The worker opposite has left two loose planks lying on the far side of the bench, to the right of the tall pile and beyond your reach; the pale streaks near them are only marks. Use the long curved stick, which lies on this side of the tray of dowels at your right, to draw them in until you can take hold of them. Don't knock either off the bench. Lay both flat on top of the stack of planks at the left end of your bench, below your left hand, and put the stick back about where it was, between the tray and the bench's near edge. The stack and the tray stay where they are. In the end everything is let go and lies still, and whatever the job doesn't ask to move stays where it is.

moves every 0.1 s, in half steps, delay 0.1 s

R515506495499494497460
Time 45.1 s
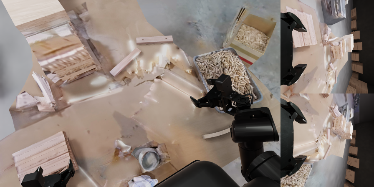C569 R561691331443558559571498570108e611684225 L417693253481559579597500523108e480687159

R527512492499488493460
R555524488498480488460
R571530482497472486472
R601544478496466479485e599436481
R615550475497458477493e603426487
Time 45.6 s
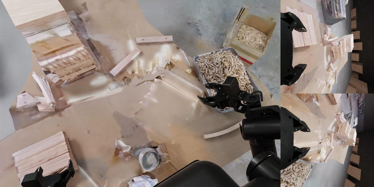C569 R573696327436563544552493585055e623677223 L417693253481559579597500523108e480687159

R630556470495454472500
R633556469495454472500
R630554470496454474500
R630554470494454473500
R628554470494452473500
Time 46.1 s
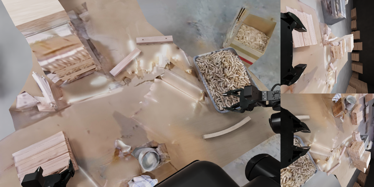C569 R604709318440579513506489599053e642661226 L417693253481559579597500523108e480687159

R627552471496452474500
R625552471496452474500
R625552471496452474500
R616558471495456476500
R609562474494458478500e513462588
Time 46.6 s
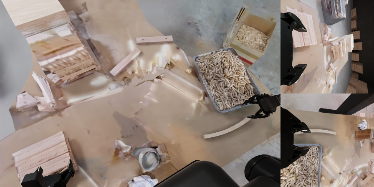C569 R636723310460591487460495591053e649652240 L417693253481559579597500523108e480687159

R563580483495474485500e496488576
R527594488497490492500
R501580492
R496554500
R495524507
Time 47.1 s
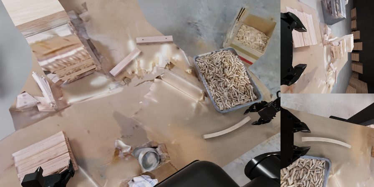C569 R644742307468593481449500586053e647652254 L417693253481559579597500523108e480687159

R497506503
hold
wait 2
R503504499
R503508497
R504508495
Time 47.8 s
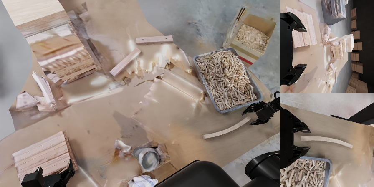C569 R644744307468593481449500586053e645654256 L417693253481559579597500523108e480687159

R502508494
R502508494
R502508494
R502508494
R500510496500500500483
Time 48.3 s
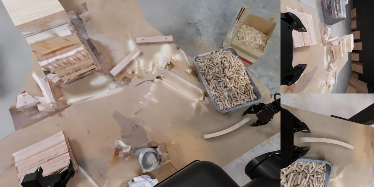C569 R645746306468593481448500586053e645654257 L417693253481559579597500523108e480687159

R497510497500500500483
R496510498500500500489
R497510497
R497510497
R497510497
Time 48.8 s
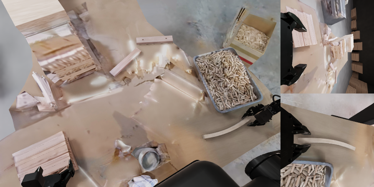C569 R644748305468593481449500586037e644655257 L417693253481559579597500523108e480687159

R496510498
R496510498
R496508498
R498504499
hold
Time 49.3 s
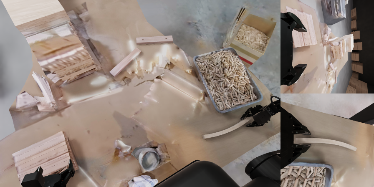C569 R644750304468593481449500586037e643656257 L417693253481559579597500523108e480687159

hold
hold
R500500500498500499463
R500500500498500499463
R500500500500500500476
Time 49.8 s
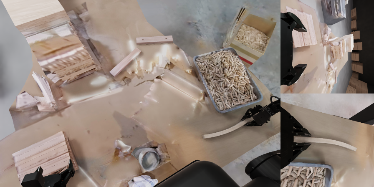C569 R644750304468593481448500586019e644656257 L417693253481559579597500523108e480687159

R500500500500500500483
R500500500500500500483
R500500500500500500483
R494478498500504500490
R486458496500506500490
R465446491500516500490
R446442490500528500490
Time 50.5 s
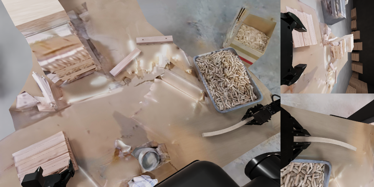C569 R640744305467593483455501589019e645656247 L417693253481559579597500523108e480687159

R417462486502542501490
R395484490502552501490
R382492491501556503490
R381490499501558503490
R380494506503558503490
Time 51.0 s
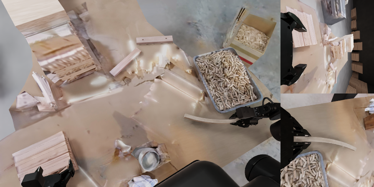C569 R616739303464593500503501600019e639663222 L417693253481559579597500523108e480687159

R381496515503558503490
R385500521503558503490
R386500528503558503490e431554503
R390500529502558505490e434552522
R392500528503554503490
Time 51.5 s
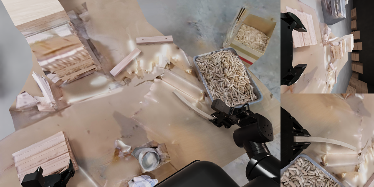C569 R590741308471593521557499582019e620677216 L417693253481559579597500523108e480687159

R405502525500546504490
R414500522502538505490
R442512519503528503490e442526519
R457528510500518504490e457516510
R483538504499508502490
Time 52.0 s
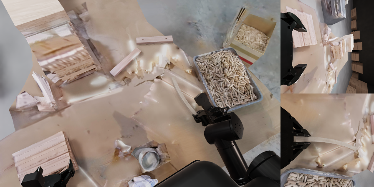C569 R574745312478593530580499560019e604686221 L417693253481559579597500523108e480687159

R491544501
R500528500500502500514
R500508500500502500511e517498507
R499498502505500504508e524492495
R504496500510498507500
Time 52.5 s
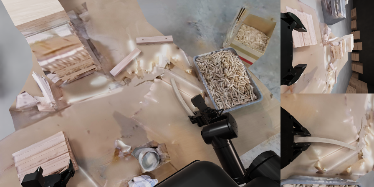C569 R572750313476592532581500559028e602686218 L417693253481559579597500523108e480687159

R507500494517500511500
R506502492521500518500
R511504489527502522500e537462433
R515506489533502525500
R520510483533500525500
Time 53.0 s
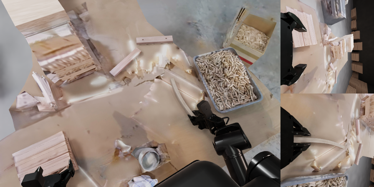C569 R571748314458571556580500560028e606680206 L417693253481559579597500523108e480687159

R518512484533500525500e532468466
R517512485528500521500
R513512486521500518500
R508506491516500513500e527492509
R507504494511500509500e539492516
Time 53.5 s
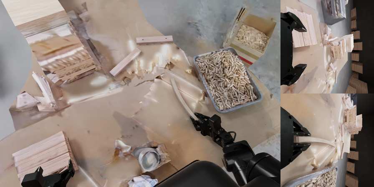C569 R573749312448549570580500560028e611675201 L417693253481559579597500523108e480687159

R502506494505498504473
R497508497499500502473
R498502499500500500482e524494510
R498502499500500500482e524492510
R500502496498498499482
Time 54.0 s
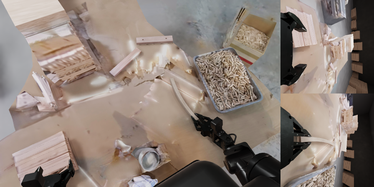C569 R573749312447547571580500560019e616674203 L417693253481559579597500523108e480687159

R499502497
R499502497
R499502497
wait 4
R494482504497500501490
R487462510494502504490
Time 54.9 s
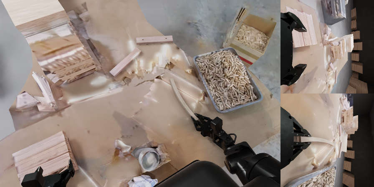C569 R573748312447548570580501560019e618673204 L417693253481559579597500523108e480687159

R475426524491504507490e542476505
R465396535488506508490e555472514
R439384546482506512490
R430386557474512515490
R414392579472514519490e468562595
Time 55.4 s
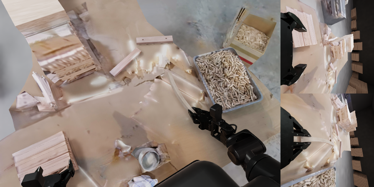C569 R560727320448560561584523548019e616676215 L417693253481559579597500523108e480687159

R405402592470516520490e430582633
R400410597467516521490
R397406604468518523490
R396410606468520525490
R393406604468520530490e361490663
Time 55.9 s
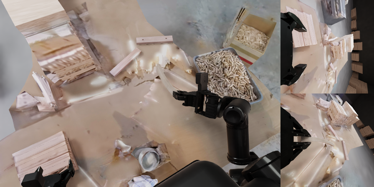C569 R536710340447570547584549523019e591687247 L417693253481559579597500523108e480687159

R394414601462520529490e411466649
R386416599453522528490e425452642
R379414596452520527490e430440633
R385418588457516525490
R397434584458516521490
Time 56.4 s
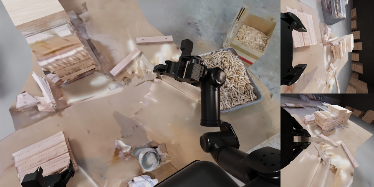C569 R513695360440574531574566487019e572678275 L417693253481559579597500523108e480687159

R391438582459516524490e453416595
R403458574463516521490e476420583
R422484567468514515490
R443496547476510511490
R457492534483506510490
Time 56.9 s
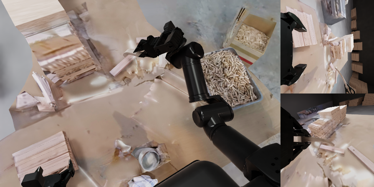C569 R491689377431570516559568457019e563661293 L417693253481559579597500523108e480687159

R481492520491504505490
R496490509e509488510
R500494504e511498505
hold
hold
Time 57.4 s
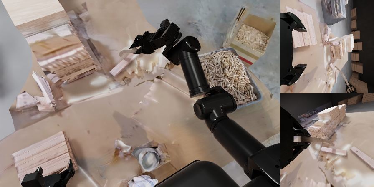C569 R489689379430570514558567453019e563655298 L417693253481559579597500523108e480687159

R498494504
R498494504
R499494502
R499496502
R499496502
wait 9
R496518498503500499490
R493536495505498498490
R497552488502496494490
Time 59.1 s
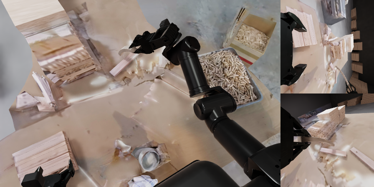C569 R487690379429569516557569455019e563657297 L417693253481559579597500523108e480687159

R500552489501496492490
R511526479496506494490
R520504467492514494490e519564456
R522502459493520501490e529578441
R527514453496520500490
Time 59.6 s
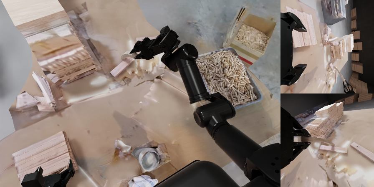C569 R490694375433571519554566447019e565666289 L417693253481559579597500523108e480687159

R523518447494522504490
R523514447496524505490
R522512442495526507490e526556422
R521512440493526506490e534550425
R517516433496524505490
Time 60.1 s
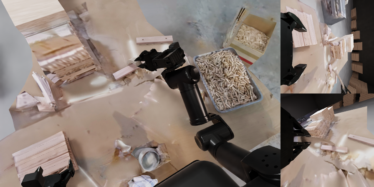C569 R496694362434568532536566434019e569681271 L417693253481559579597500523108e480687159

R513514434495524507490
R515512428495522507490e537530429
R516510426495518507490e542526431
R517512433498510506490
R518510442498504506490
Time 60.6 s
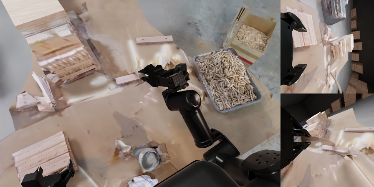C569 R501695346436564543517566427019e577688255 L417693253481559579597500523108e480687159

R512508466e531506478
R504508486e523502501
R500506496
R500504496
R500504496
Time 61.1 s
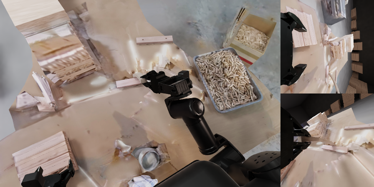C569 R502696342436564543516566426019e583690248 L417693253481559579597500523108e480687159

R500504496
R500504496
R500504496
R499504497
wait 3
R508502486499502502490
R516502472
R524504447498502504490e552504465
R530502430498500506490e571502456
R530504419498496506490
R528504418498496506490
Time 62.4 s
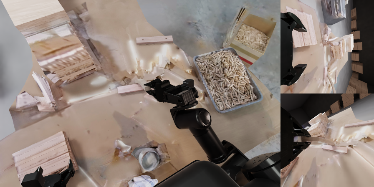C569 R507696329433561542513565426019e592689241 L417693253481559579597500523108e480687159

R530504419498498506490
R529504421499498506490e582480446
R530506419498498506490e591472454
R529506417498496506490
R529506417497496507490
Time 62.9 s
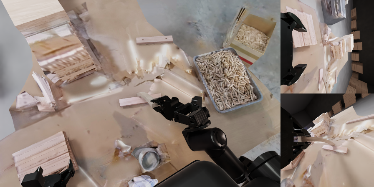C569 R514696309429557541510566425019e610684226 L417693253481559579597500523108e480687159

R534506419498496506490e578452444
R543506425497486503490e600438469
R550506428497474503490
R551506446499478502490
R546506459501484498490
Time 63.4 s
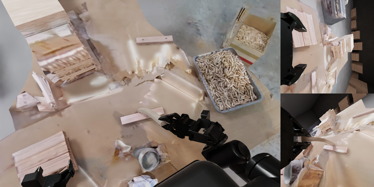C569 R524697291421554529517565426019e628672216 L417693253481559579597500523108e480687159

R525502478501490498490
R509502493e502494490
Re492504492
hold
hold
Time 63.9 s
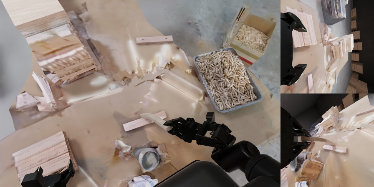C569 R527697288420554525521565427019e633667214 L417693253481559579597500523108e480687159

hold
R496486516
R490474528
R488438538
R489410541504502502490
R492430581506506501490e453554565 L512506507497506503460e482492481
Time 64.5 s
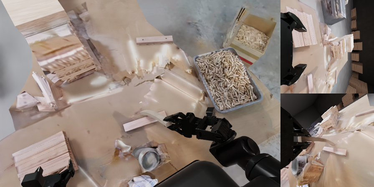C569 R526688294421556525522563426019e629672222 L417693253481559579597500523108e479687158

R494466617507510499490e444556587 L522510514494512504460e469488476
R498486638507514499490 L542520524487522505466
R496488637508512497490 L555526534483528508485
R498492638506512496490 L574536546478536510500
R497492636506510496490 L588542555475542513500
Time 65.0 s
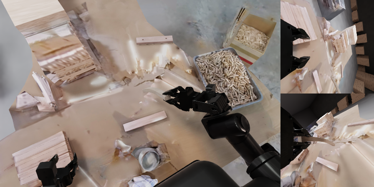C569 R525685325426558534517565426019e618681243 L428698260493567574600508502065e467684157

R498494634506510496490 L598544561474548515500
R498494634506512496490e451498590 L602546563471550516500
R498494634506512496490e448494587 L599544564471550516500
R496492633504510495490 L598542566473552517500
R498492634504510495490 L597542563471552516500
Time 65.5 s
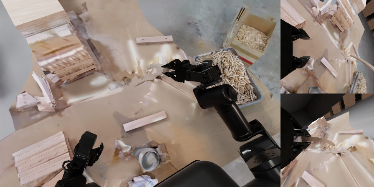C569 R525687359433560543513566426019e608680266 L453710276511584554589516457064e443677174

R499490636506512496490 L597544563471552518500
R499492634506512496490 L592542565472550519500
R498490634506512496490 L594542566472550519500e502462653
R498490634504512495490e436450579 L589540566472550519500
R498490634504510495490e429438581 L590544564472550519500
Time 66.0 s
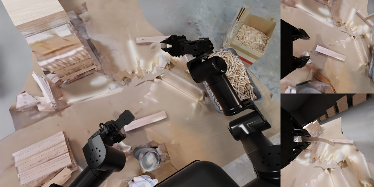C569 R526688393441562551509568428019e596669287 L479722291517596522558509419064e438668210

R495488624506510496490 L581550560477544518500
R498488617506510496490 L579556555478540517500
R497498579503506497490 L562574537485524509500
R499506549 L545584528496508505500
R497506523 L528578505
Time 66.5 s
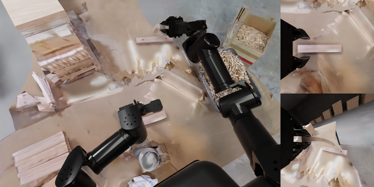C569 R526690416446562557507570429019e583655301 L497738304510599505533501405064e452663233

R499496508 L527558498
R498492504 L511530500
R498494504 L505510498
R498494504
R499492502
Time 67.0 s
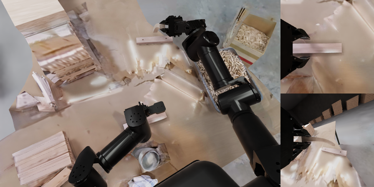C569 R526690417446562557506570429019e581652303 L501745304510599504532500405064e459666234

R497494501
R499494502
R501496503
R501496503
R499496502
R499496502
R501496503
R499496502
R499496502
R499496502
R499496502
R499496502
R499496502
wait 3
L501504498
L500508496
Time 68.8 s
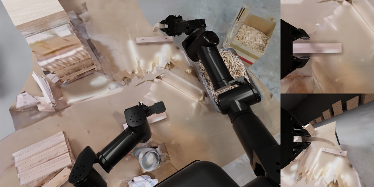C569 R525689417446562557506570429019e581652303 L501745304510599504533500405064e459666234

L500510496500498500500
L500510496499496502500
L498510495
L499506497
L498508499500498500490
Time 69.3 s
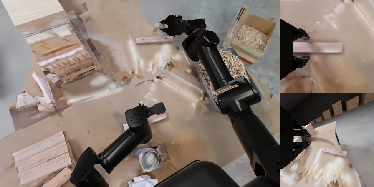C569 R525689417446562557506571429019e581652303 L501747302510599503534500406064e460667233

L498510499500498500490
L500512500500500500493
L500510500
L500510500
L502510501
